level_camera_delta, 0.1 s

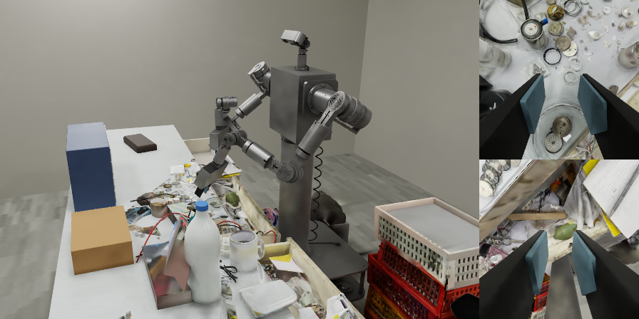R -99 717 1988, 0 100 0, 31 0 95, 25. L -160 728 1609, -43 87 23, 47 0 88, 37. Camera 780, 0 34 94, 100 0 0

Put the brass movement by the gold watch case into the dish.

R502500498500499500499 L451498521501498501499
